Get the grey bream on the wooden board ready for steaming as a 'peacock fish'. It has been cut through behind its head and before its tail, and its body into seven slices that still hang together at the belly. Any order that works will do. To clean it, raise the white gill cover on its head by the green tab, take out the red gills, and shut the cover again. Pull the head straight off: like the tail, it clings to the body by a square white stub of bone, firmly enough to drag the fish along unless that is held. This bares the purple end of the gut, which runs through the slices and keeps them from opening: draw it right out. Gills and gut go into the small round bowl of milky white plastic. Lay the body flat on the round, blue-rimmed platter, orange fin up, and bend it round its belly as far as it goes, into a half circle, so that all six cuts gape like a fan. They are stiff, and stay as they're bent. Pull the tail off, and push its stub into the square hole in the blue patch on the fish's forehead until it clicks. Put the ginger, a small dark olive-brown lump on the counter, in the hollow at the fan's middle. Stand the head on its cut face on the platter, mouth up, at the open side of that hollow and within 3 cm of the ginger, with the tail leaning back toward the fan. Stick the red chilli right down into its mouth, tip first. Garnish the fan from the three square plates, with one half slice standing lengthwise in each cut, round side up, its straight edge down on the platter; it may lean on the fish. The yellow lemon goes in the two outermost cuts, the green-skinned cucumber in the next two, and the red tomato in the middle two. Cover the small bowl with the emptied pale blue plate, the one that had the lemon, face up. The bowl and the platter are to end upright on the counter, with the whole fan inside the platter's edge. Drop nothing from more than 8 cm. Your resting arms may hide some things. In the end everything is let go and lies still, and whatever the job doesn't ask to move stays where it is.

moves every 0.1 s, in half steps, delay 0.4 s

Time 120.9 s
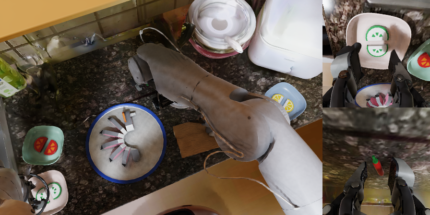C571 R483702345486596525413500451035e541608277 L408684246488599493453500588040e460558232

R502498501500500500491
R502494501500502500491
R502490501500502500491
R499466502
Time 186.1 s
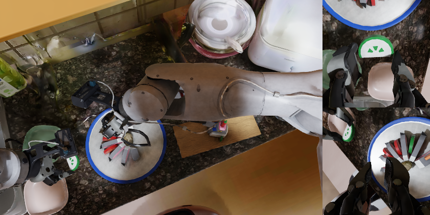C571 R461663289441579487541543580021e575603286 L435676270540590518540501408049e419557212

R506474505476528506500e524532496 L537472534511502481490
R508474506476528506500e522534495 L528478526508500484490
R506474505474528507500 L525480523506500487490
R500480503478522505500 L520484517506500487490
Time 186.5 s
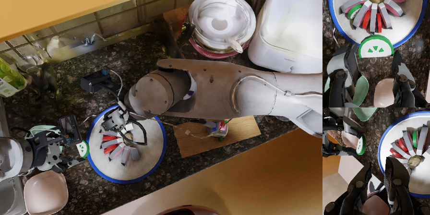C571 R462658290436576489555557561021e580606286 L444669278551582524540502408049e416559211

R497488500482518506500 L518486515508502484490
R490504494490510502500 L514490512508502484490e475526492
R486518488 L513490513508500484490
R488514490 L509492508505500491490
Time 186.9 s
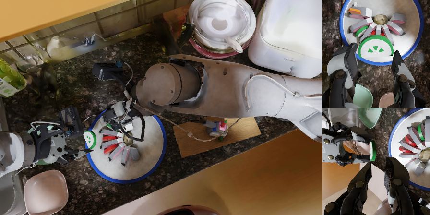C571 R463653292431572489563566541021e584610285 L449665283559576528540503408049e415561211

R489514491 L508494509505500491490
R488514493e490492502 L509490511507500488490
R491512492e493488502 L505496507505500491490
R494508498 L503498503
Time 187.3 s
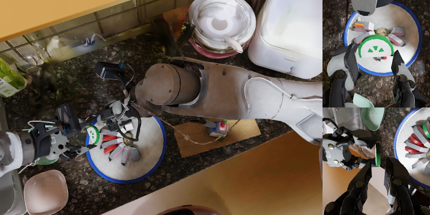C571 R461653291429569490564570530021e583614285 L452663286568566532539503408049e411565210

R491506498
R491508495
R492510494
R491510495
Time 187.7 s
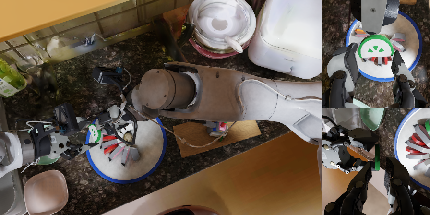C571 R459656290429570490564570530021e581613285 L454662287572561533539504408049e409568210

R491510495
R495508496
R500504497
Re502490501
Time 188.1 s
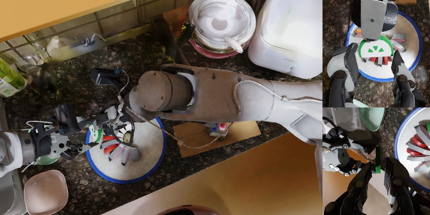C571 R457657290429570490564570530021e580614285 L454662287572561533539504408049e409568210

hold
hold
hold
hold
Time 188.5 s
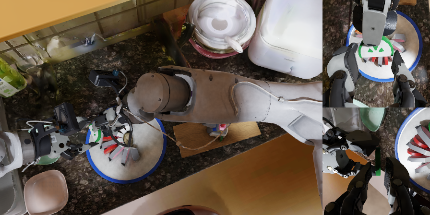C571 R456658289429569489564570530021e579614285 L454662287572561534539504408049e409568210

hold
R498500499500500500479
R498500499500500500479
R498500499500500500489
R500500500500500500493
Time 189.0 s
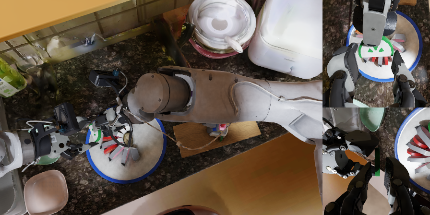C571 R456658289429570490564570530021e579613285 L454662287572561534539504408049e409568210

R500500500500500500493
R500500500500500500493
hold
hold
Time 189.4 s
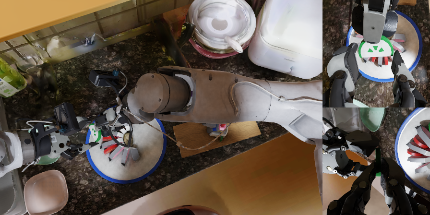C571 R456658289429569490564570530008e579613285 L454662287572561533539504408049e409568210

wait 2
L499500502500500500514
L497500500500500500514
R504494501 L497498500500500500513
R509490502 L497498497
R515484504 L485490493
R519482505502498501493 L476482488
R516490503513486497493 L463478485498498499500
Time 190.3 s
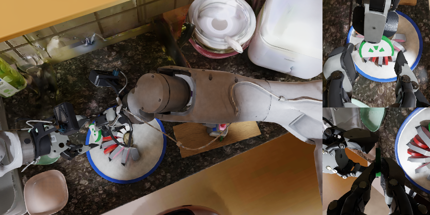C571 R456658289429569490564570530008e580613285 L454661287572561534539504408060e409568210

R510500498522474495493e496464505 L460476482496498499500
R505508494525470495493 L456482484488490498500
R504512493525470495493 L459486487481484495500
R502514491524472494493 L459494484478482492500
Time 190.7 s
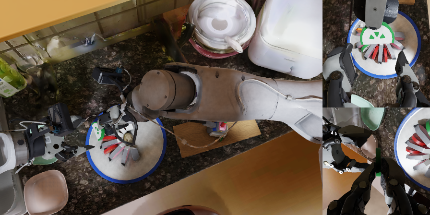C571 R459656290429570489564570533008e582611285 L451659286572561533539504408062e408567208

R502514491525472495493 L458498485477480494500
R502514491525470495493 L458498485477480494500
R502514488524470494493 L458498485478482495500
R502514488526472493493 L456498484478482495500
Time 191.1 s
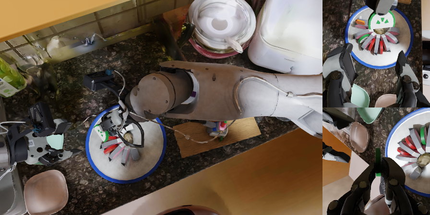C571 R460657289433573487557562554008e581606286 L445655282572561532544495410062e407565204

R503514490526472493493 L457498483481480497500
R501508490514482496493 L472500490486490498500
R501508490513480497493e490502499 L475498487484492494500e396612384
R503514490517470496493e487502500 L467498483476488491500e385634375
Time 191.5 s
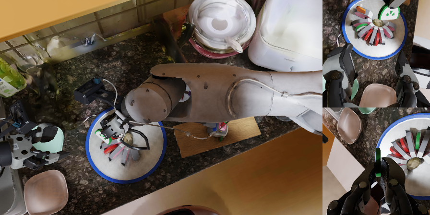C571 R461660287439578488544547577008e577601286 L436654279571563532556476421062e408563203

R502516486517466496493 L446482481473478485500e406614388
R502518488517468496493 L427470475470472486500e441576414
R502516491519468495493 L432474472469472487500e468544442
R502516491519468495493 L448484478471474488500e484522466
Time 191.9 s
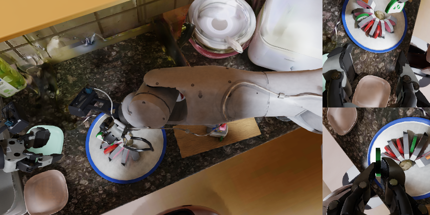C571 R461662285443581488530535589008e575599286 L432656277569566530562469428062e406564200

R502514491519466495493 L468494489476478491500
R502514491519466495493 L476500491480480493500
R502514491519468495493 L475502489480482496500
R503516490518468494493 L478500492483484496500e492516488
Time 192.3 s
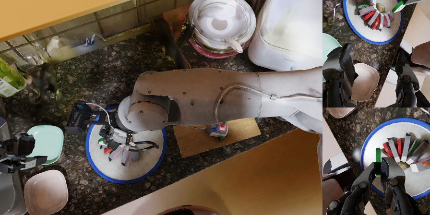C571 R462665282448584485508522597008e572598286 L423653274569566529569452445062e396576188

R503516490518466494493e481504497 L480500493483486496500e490520487
R502516491519466495493e481506497 L484498494485486493500
R500516487517466496493 L484500494482482493500
R502516486517466496493 L484502492478480495500
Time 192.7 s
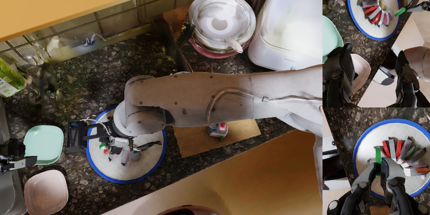C571 R462668280454588485485509598008e568596285 L418653272568567528572442463062e395576187

R501514490515466497493 L484502492480482496500
R501514490514464496493 L484500494481482495500
R501516490512466495493 L490500497488490498500
R501514490514466496493 L494502498
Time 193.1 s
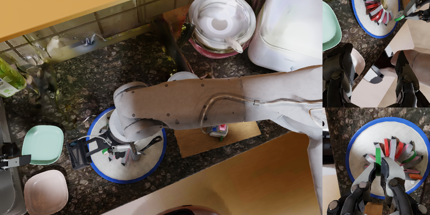C571 R463671278461591486461497592008e564596285 L415652271568568527573435480062e394578185

R501514490514464496493e484512497 Le497506497
R501514490512464495493e483514496
R499516486508464496493
R499516486510464498493 L498504499
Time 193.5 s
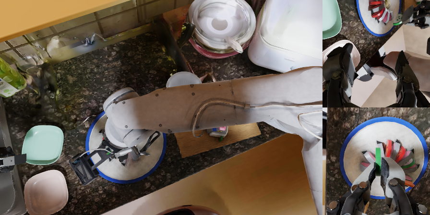C571 R463674275467593485441491580008e561595284 L413652270568569526572431493062e394578185

R499518492507474498493 L497504497
R499520492504486498493
R500514497
R500514497
